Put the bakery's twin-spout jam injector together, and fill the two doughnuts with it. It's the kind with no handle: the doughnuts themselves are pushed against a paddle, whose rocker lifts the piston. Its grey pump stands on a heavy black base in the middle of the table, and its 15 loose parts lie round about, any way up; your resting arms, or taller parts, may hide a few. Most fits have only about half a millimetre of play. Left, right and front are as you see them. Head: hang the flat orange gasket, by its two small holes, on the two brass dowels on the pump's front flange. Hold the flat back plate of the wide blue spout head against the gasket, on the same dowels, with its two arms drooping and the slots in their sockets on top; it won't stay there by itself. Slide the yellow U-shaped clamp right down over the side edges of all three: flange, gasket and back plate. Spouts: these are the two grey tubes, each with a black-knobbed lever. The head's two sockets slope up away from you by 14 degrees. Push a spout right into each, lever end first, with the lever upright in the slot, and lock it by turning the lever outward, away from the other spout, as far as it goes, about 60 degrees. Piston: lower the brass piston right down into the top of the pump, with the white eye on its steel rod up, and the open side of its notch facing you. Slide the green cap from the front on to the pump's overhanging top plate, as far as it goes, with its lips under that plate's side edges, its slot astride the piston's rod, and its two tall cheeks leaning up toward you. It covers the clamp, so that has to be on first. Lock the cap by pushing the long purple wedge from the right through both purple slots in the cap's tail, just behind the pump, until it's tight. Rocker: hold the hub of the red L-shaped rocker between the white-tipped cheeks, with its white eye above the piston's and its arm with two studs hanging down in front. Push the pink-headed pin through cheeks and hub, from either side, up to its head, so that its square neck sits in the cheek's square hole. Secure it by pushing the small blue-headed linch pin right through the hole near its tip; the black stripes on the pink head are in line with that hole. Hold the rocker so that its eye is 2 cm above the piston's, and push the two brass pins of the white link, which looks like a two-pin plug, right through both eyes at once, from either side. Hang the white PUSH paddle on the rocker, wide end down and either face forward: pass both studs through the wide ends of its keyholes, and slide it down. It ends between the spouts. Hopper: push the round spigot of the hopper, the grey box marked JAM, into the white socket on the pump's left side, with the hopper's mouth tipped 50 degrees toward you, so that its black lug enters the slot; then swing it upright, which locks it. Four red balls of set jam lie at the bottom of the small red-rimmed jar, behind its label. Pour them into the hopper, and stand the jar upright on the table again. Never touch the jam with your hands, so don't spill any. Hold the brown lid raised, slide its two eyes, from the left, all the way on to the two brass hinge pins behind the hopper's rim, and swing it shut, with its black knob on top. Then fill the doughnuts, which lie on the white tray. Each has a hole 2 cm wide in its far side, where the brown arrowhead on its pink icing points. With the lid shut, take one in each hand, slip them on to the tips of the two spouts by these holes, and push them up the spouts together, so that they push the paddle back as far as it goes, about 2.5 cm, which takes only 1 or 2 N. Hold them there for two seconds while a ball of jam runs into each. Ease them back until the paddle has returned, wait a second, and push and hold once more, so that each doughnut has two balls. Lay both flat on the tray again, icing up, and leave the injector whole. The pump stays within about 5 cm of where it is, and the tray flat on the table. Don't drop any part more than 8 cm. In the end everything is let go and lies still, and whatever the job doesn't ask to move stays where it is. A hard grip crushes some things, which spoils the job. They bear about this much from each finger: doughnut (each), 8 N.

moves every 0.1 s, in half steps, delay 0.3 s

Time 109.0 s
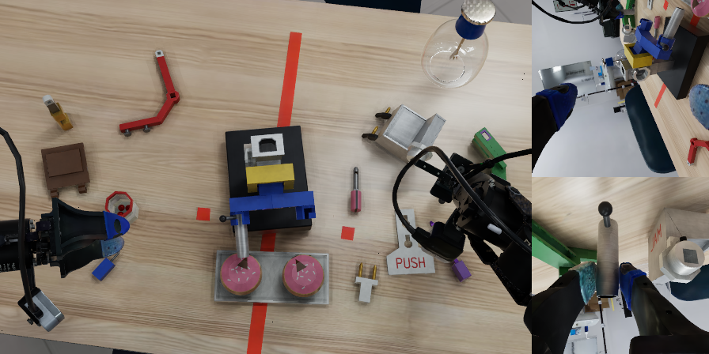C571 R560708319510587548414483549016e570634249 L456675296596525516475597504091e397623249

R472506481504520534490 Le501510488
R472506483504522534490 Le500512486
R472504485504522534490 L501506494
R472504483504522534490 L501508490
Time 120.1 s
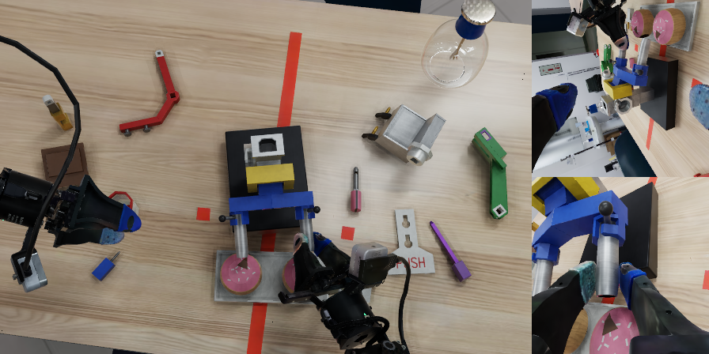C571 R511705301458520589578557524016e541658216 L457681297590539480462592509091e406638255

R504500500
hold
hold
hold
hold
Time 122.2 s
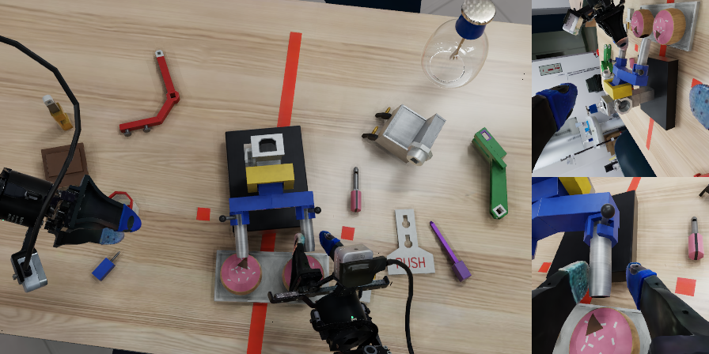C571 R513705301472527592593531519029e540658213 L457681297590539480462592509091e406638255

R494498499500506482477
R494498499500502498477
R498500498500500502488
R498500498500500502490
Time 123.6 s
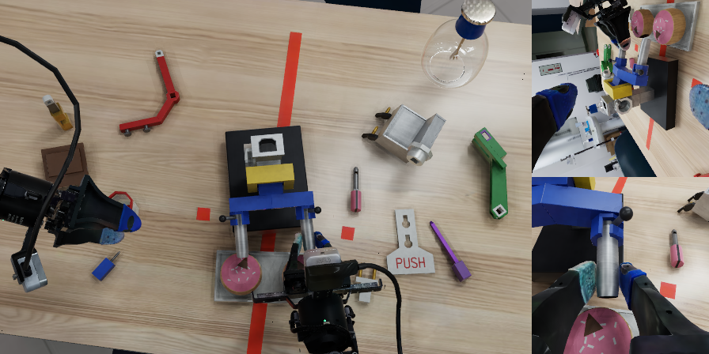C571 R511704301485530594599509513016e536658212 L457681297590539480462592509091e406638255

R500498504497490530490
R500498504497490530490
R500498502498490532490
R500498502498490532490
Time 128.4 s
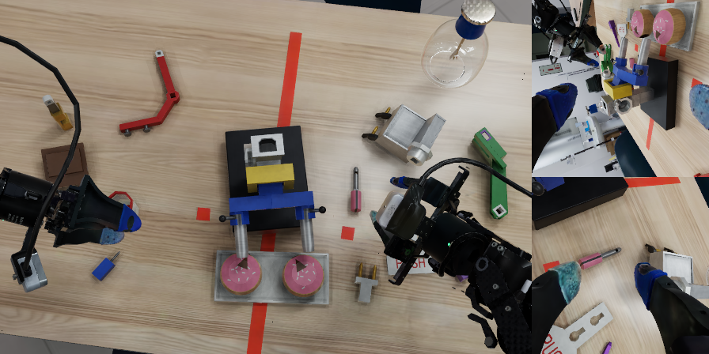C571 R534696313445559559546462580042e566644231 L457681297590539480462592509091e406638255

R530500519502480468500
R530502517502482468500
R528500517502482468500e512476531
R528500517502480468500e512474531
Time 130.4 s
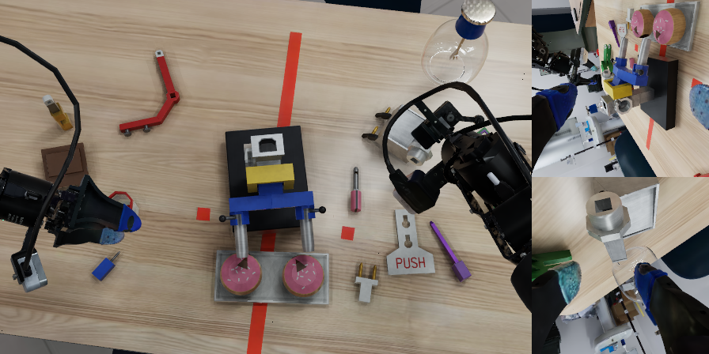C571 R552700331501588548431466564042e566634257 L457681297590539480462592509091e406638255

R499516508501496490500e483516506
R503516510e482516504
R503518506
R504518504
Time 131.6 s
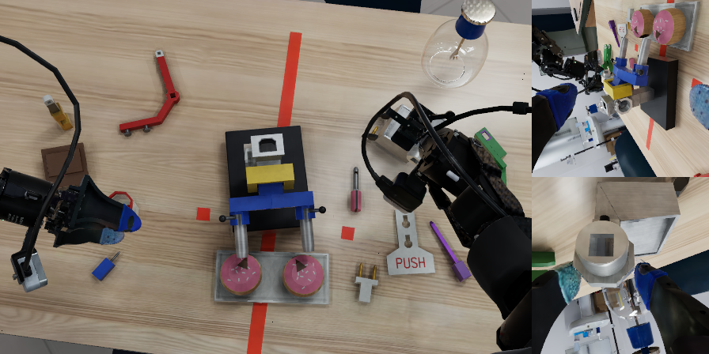C571 R551709336511586549420479555042e558638263 L457681297590539480462592509091e406638255

hold
hold
hold
hold
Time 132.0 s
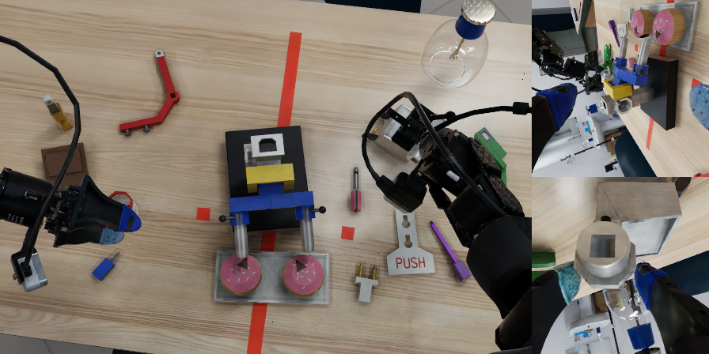C571 R552709336511586549420479556042e557639263 L457681297590539480462592509091e406638255

R498508504
R497516508500498500500
R499512506
R504506504
R504502504
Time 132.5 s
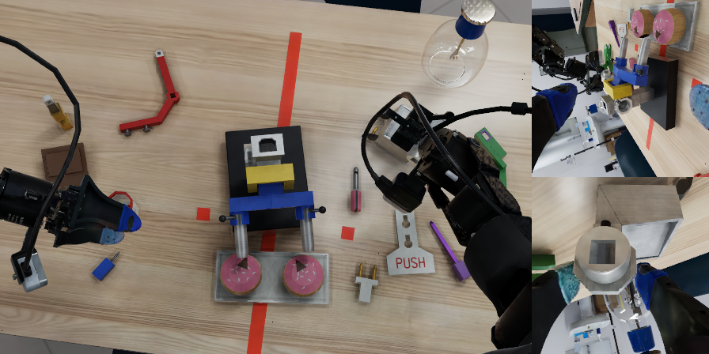C571 R551711336511587549419479555042e556639264 L457681297590539480462592509091e406638255

R500502504
R500500504500500500464
R500498502500500500464
R502498502500500500478
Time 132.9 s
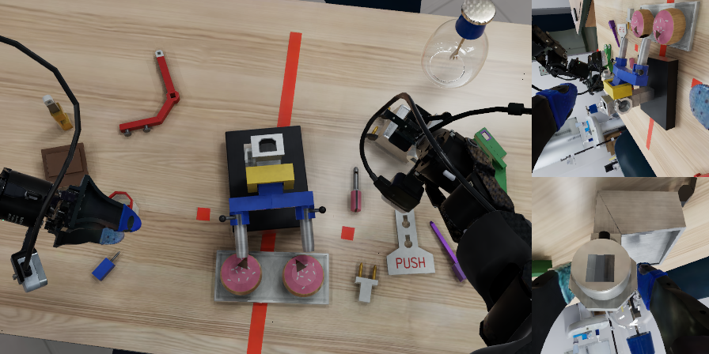C571 R551712337511587549419479555042e554640265 L457681297590539480462592509091e406638255

R502498502500500500489
R500498502500500500489
R500498502500500500489
R502480502
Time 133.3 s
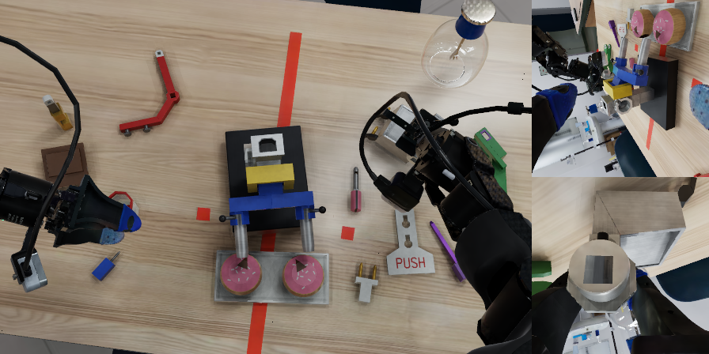C571 R551712337510587548419479555018e554640265 L457681297590539480462592509091e406638255

R504462502
R502450504
R505448506504502500490
R498468504
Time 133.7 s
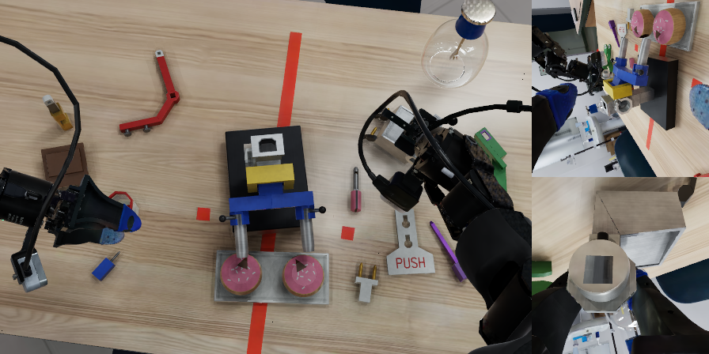C571 R550711336510588547419480555018e555639265 L457681297590539480462592509091e406638255

R493484505
R494494505
R498494504
R500494502
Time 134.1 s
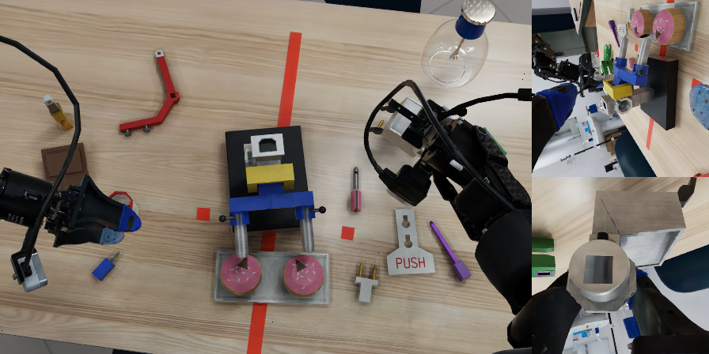C571 R551704336511587548419480555018e559636263 L457681297590539480462592509091e406638255

R500494504
R500496504
hold
hold
hold
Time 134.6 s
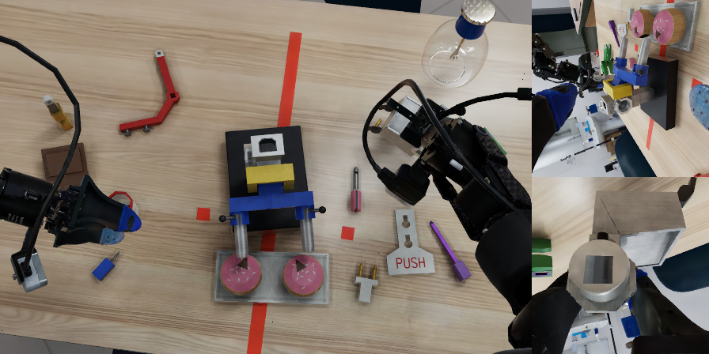C571 R551704336511587548419480555018e559636263 L457681297590539480462592509091e406638255

L516490496489494491500
L530478495476488483500
L537472492471486479500
L537474490471488477500
L535474492469488475500e500500500
L532472494469488475500e498498502
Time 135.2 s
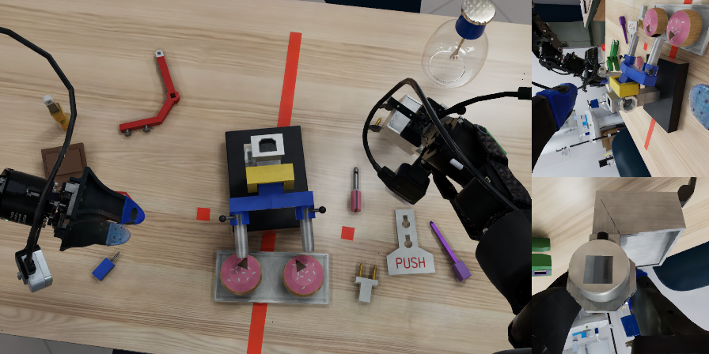C571 R551704337510587548419479555018e559636263 L460678298593531482468595497091e406639255

L528476495469490479500
L524472501471488479500
L524474499469490477500
L524474497469490475500
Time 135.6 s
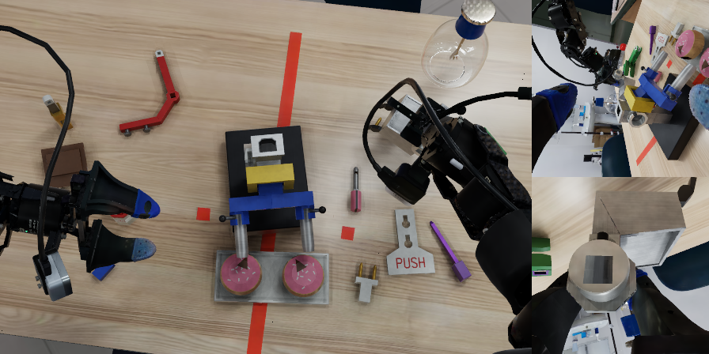C571 R551704337510587548419479555018e559636263 L466673297598511486485595474091e406640254

L522474501471492473500
L520476502469492475500
L519476504469492475500e506508497
L516476502469492475500
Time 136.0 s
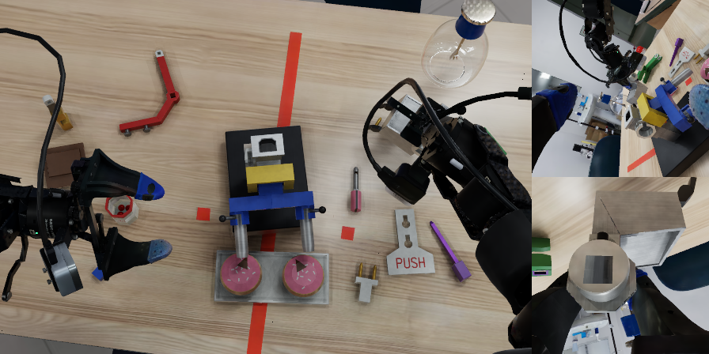C571 R551704337510587548419479555018e559636263 L470668298600494493502589454091e407641253

L517480504469494475500
L517478504471492473500
L515480506471492473500
L513482507469494473500
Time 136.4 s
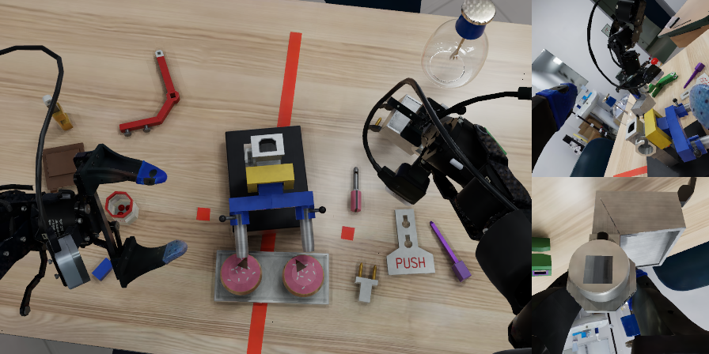C571 R551704337510587548419479555018e559636263 L472664300597476502520575437091e408643252

R477486497496494517490 L511482509469494473500
R453472495492490531490 L511482509469494473500
R441460495490486535490 L511482509471494473500
R437458493490486537490 L509484509471494473500
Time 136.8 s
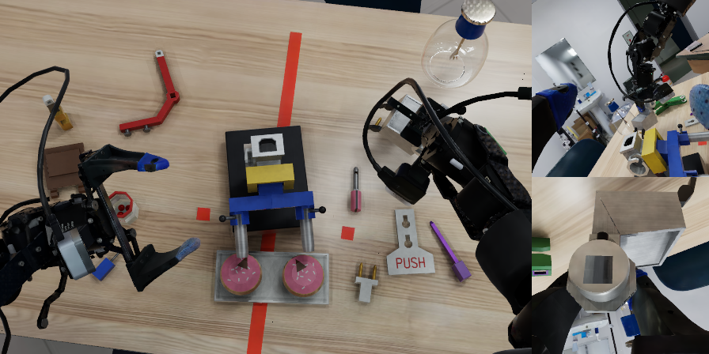C571 R550704336509588548419478555018e560635263 L474660301591461514535555425091e410646251

R438458487490486537490 L507486511471494471500
R442456487492486535490 L507486511471494471500
R440454483490484535490 L509486511469496473500
R437452481490484537490 L507488511469496473500
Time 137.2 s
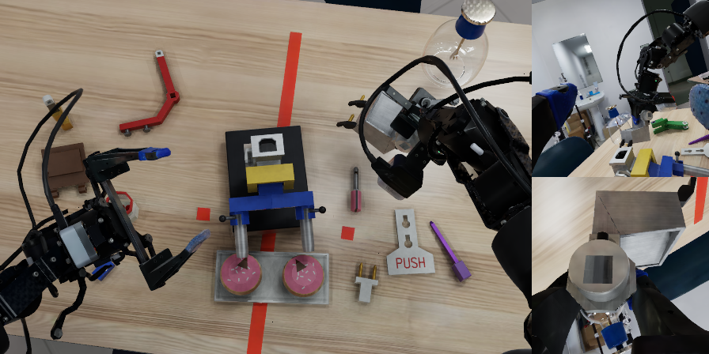C571 R540696335483590541423463551018e562632263 L476658304582449527547531417091e413649248

R439450481492486537490e502504496 L505488511471496471500
R441450479490486537490e500506496 L506490513471496471500
R441452475490484537490 L506490513471496471500
R440452473490484537490 L504492514473496471500e521516475
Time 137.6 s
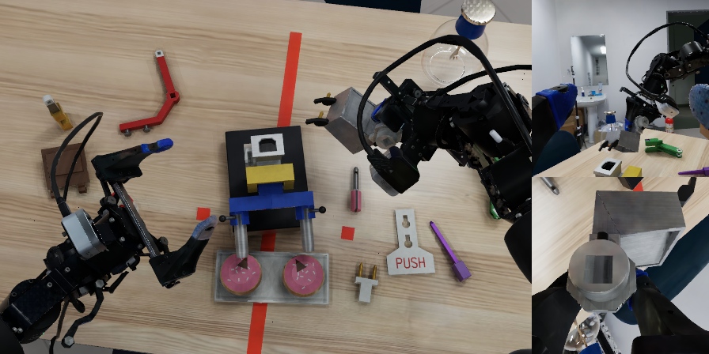C571 R529686331458585532430447547018e563631263 L477656306570442542553504416091e415651245

R466468484495490523490 L503496506484496482500e516512482
R464466484495488523490 L503496508482496482500
R451456475492486531490 L504496514475496477500
R464466484495490523490 L503496506484498482500
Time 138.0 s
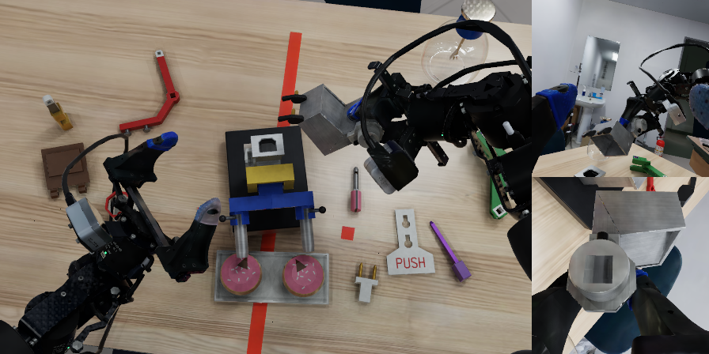C571 R520676327437574522440435545018e564631262 L478654309558439554554479419091e418654242

R462468482495490523490 L503494508484498482500
R449458474490486533490 L502494514477498478500
R461468478493488525490 L505494507486500483500
R461470478493488523490 L509488511495500493500
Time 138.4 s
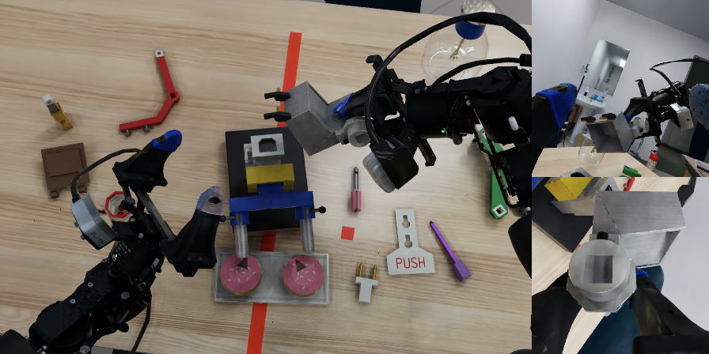C571 R514669324425564516447428545018e563631263 L479654310549440564553462424091e420655240

R453462473490486531490 L514482520
R459468479493488525490 L510482515
R459476477492488521490 L505486509
R450470471491486525490 L503494506
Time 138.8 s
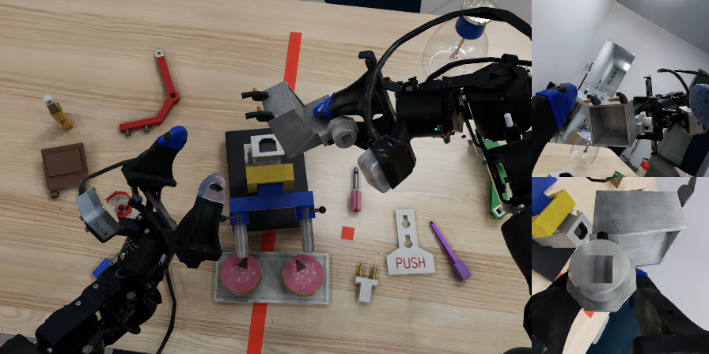C571 R507662321414551507457421544018e562632264 L480653312544443569549451428091e422656239

R448470472491486527490 L502496504
R455480475494488521490 L500496502
R461486476494488515490
R463486478495488513490
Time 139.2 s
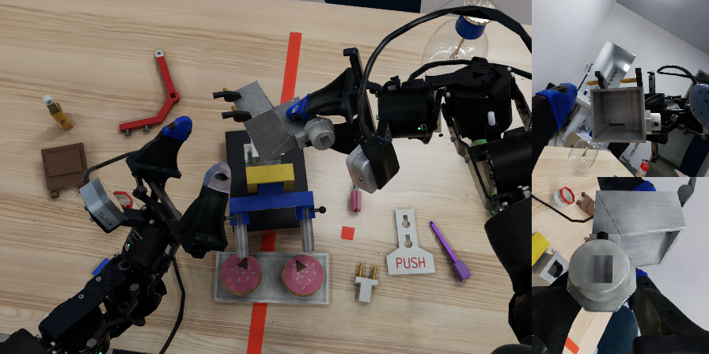C571 R500656317407537499467417545018e559634265 L481651314544442569549451428091e422657240

R467486480495490513490
R474488481495492511490 Le495498509
R476490483497494510490 Le495498511
R478490484497494508490 L502498500
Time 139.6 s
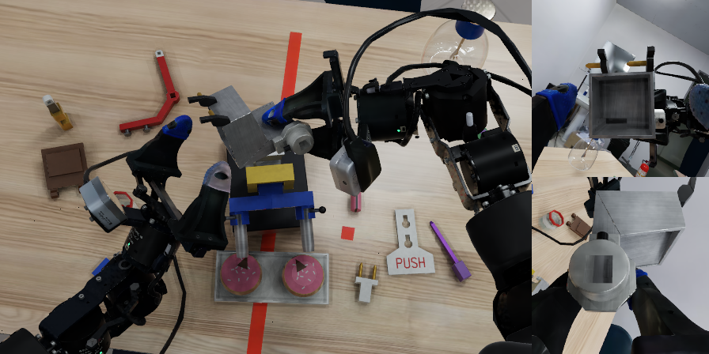C571 R494654315405529493471416546018e557636266 L481651314544442569549451428091e422657241

R480490486497494508490e499496506
R480488486497494508490e499494506
R482494486496492504490
R489494489496494504490
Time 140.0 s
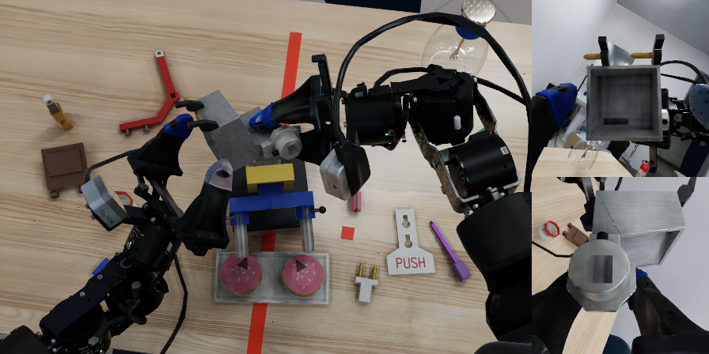C571 R490653313404525491474415546018e556637266 L482651315544442569549451428091e422657241

R491494491499496506490
R497496492
R497496492
R497496494
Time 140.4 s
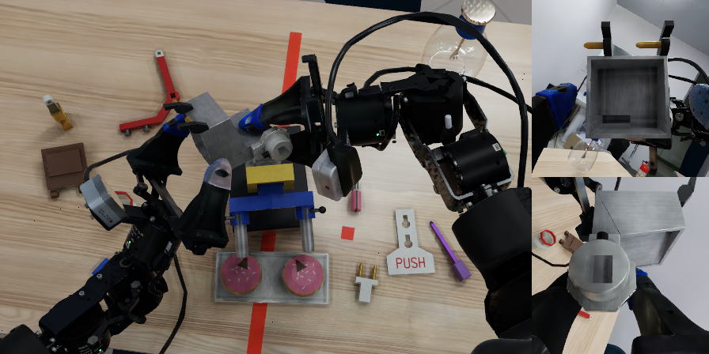C571 R488652312403523488474415546018e555636267 L481651315543442569549451428091e422656242

R497496494
R499498494
R500500496
hold
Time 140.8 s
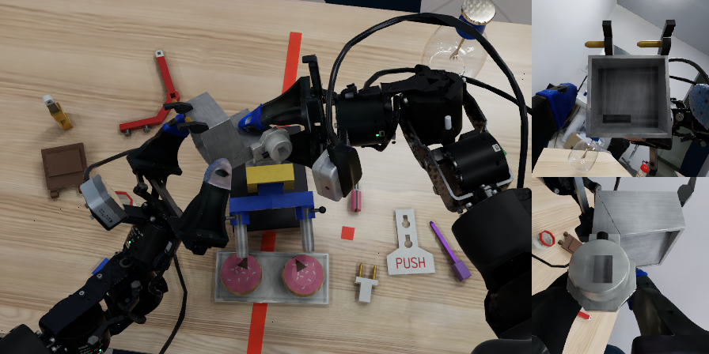C571 R488652312403522488475415546018e555636267 L481651315543442569549451428091e422656242

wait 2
L504500504
L509498509
L509498507
L509500507
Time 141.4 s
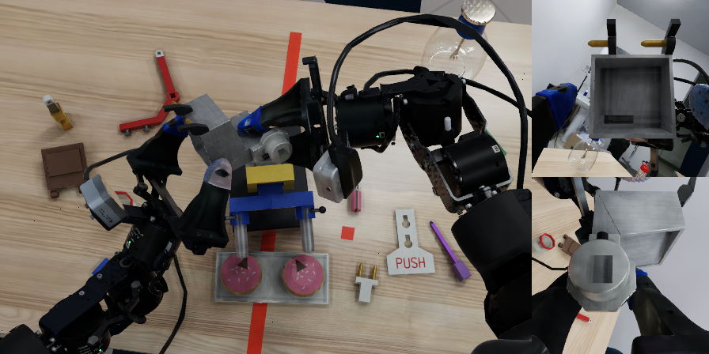C571 R488652312403521488476415547018e555636267 L482651315543442569549451428091e422656242

L509502507
L507500507
L507500505498500498500
L506502503
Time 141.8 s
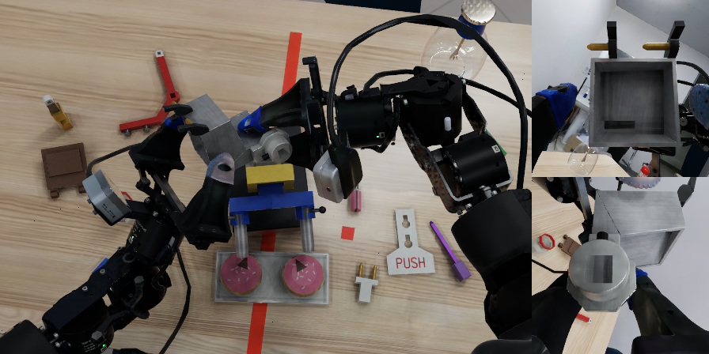C571 R488652312403521487476415547018e555636267 L482650316543441569549451428091e423657243

L506502501
L504502502498500500460
L504502502498500500460
L504502500500502500470
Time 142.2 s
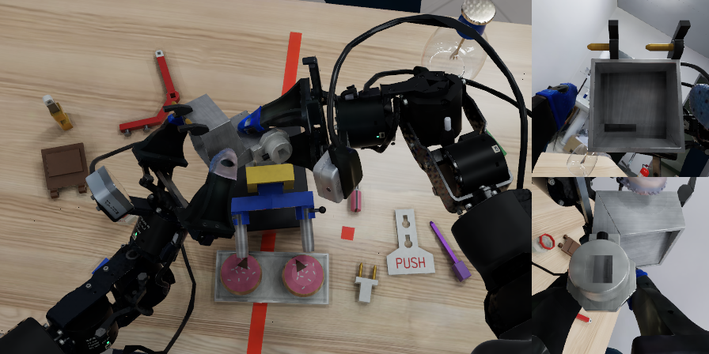C571 R488652312403521487476415547018e555636267 L483649317542441569549451428091e424657243

L502502500500500500487
L502502500500500500487
L502502500500500500487
hold
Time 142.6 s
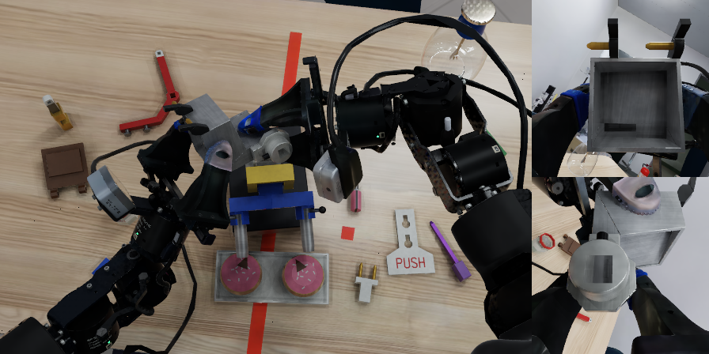C571 R488652312403521488476415547018e555636267 L483650317542442569549450428061e424657243

hold
hold
hold
R498498498500500500518
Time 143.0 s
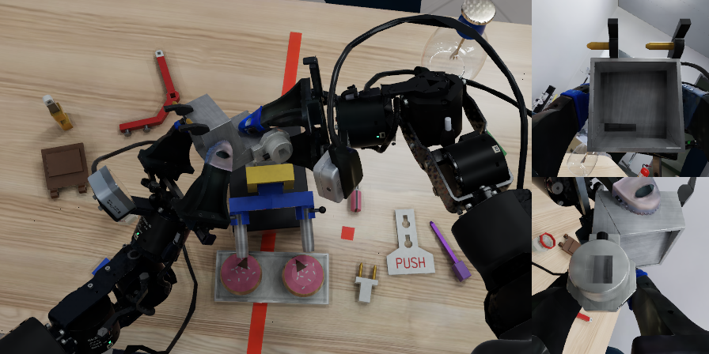C571 R488652312403521488475415547018e555636267 L483650317542442570549450429061e424657243

R498498498500500500518
R500500500500500498513
R504506504 L498496500
R502506504 L498494500
R502506502 L498494500
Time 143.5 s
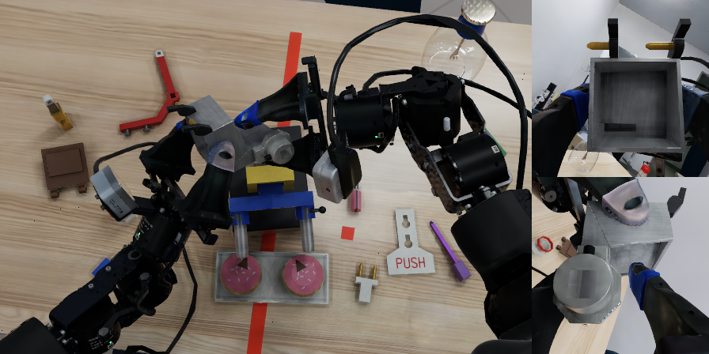C571 R487651311403520487476415547033e555636267 L484651317543443570550450429061e424658243

R502504502 L500496498
hold
hold
hold
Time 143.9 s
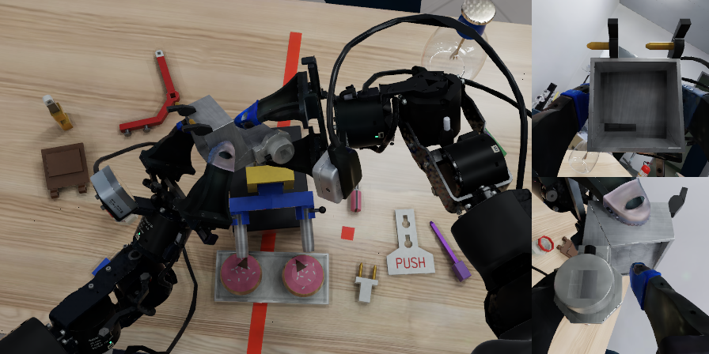C571 R488651311403520487476415547034e556636267 L484651317543443570550450429061e424657243

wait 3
R518496502 L472504485499492506490
R535492504 L448508472495482513490
R541492505 L442514466496482515490
R552514500508502497500 L455524479494482517490
R560530493515502494500 L463530492492478519490
R557536491513504492500 L470524497494482515490
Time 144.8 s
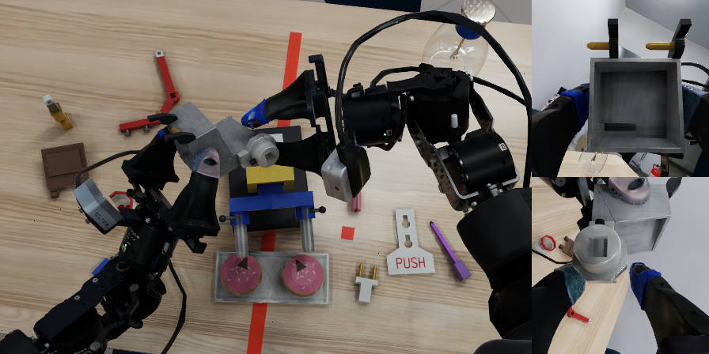C571 R491650311403521486475415546034e557635266 L478650314539444573556452433061e420655240

R555540488515504492500 L482524500494484515490
R559544485519502490500 L489528505494482517490
R562546483519504488500 L493530509494484515490
R541530489511504495500 L497524506495490509490
